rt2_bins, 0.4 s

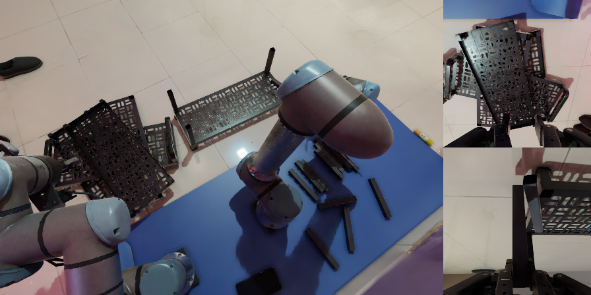R 413 -661 192, 86 5 -50, -3 100 5, 22. L 377 290 421, 45 2 -89, 1 100 3, 36. Camera -2 24 1003, 34 -20 -92, -51 -86 0

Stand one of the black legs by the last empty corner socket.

0 128 128 128 127 128 128 147 128 128 128 128 128 128 149
